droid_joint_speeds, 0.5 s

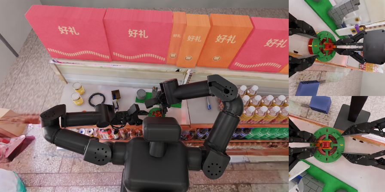R joints -133 -20 122 -122 -67 49 40, 353 -47 51, 1 -2 -100, 92 40 0, 9. L joints -117 77 -141 -147 70 15 6, 311 45 36, 33 -74 -58, -92 -40 -1, 50. Camera -167 46 1088, 53 3 -85, 8 -100 1

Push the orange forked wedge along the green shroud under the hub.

[0.01, 0.04, -0.03, 0.01, -0.04, 0.03, -0.02, 1.00, 0.00, 0.00, 0.00, 0.00, 0.00, 0.00, 0.00, 0.51]
